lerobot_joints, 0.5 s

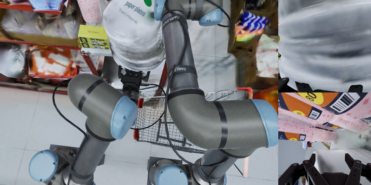R joints -81 -113 -75 -60 145 12, 684 -52 233, 10 84 -54, 19 -55 -81, 81. L joints -119 -136 -126 77 119 -3, 520 -49 -11, 100 -2 -6, -2 -100 0, 88. Camera 88 -114 893, 28 3 -96, 12 -99 0
{"right_j1.pos": -80.9, "right_j2.pos": -113.2, "right_j3.pos": -75.0, "right_j4.pos": -59.8, "right_j5.pos": 145.1, "right_j6.pos": 12.0, "right_grip.pos": 93, "left_j1.pos": -119.5, "left_j2.pos": -136.3, "left_j3.pos": -126.4, "left_j4.pos": 77.4, "left_j5.pos": 119.1, "left_j6.pos": -2.7, "left_grip.pos": 100}

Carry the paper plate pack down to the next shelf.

{"right_j1.pos": -79.1, "right_j2.pos": -112.1, "right_j3.pos": -73.7, "right_j4.pos": -59.7, "right_j5.pos": 142.9, "right_j6.pos": 13.5, "right_grip.pos": 100, "left_j1.pos": -119.5, "left_j2.pos": -136.3, "left_j3.pos": -126.4, "left_j4.pos": 77.4, "left_j5.pos": 119.1, "left_j6.pos": -2.7, "left_grip.pos": 100}
